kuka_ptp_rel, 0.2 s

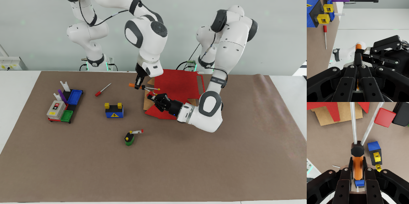R joints 20 6 21 -103 -12 98 -31, 435 -92 196, -5 -26 -96, 97 -24 2, 18. L joints -7 36 -17 -95 -75 88 38, 505 -27 189, -48 -88 1, 0 0 100, 1. Camera 1059 -56 891, -60 5 -80, 3 100 4

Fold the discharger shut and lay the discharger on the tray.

R: PTP_REL {A1 0.04, A2 0.35, A3 -0.21, A4 0.56, A5 0.97, A6 -0.78, A7 4.19}
R: GRIP(0.5)
L: PTP_REL {A1 -0.01, A2 0.06, A3 0.00, A4 0.04, A5 0.02, A6 0.02, A7 0.02}
L: GRIP(0.8)
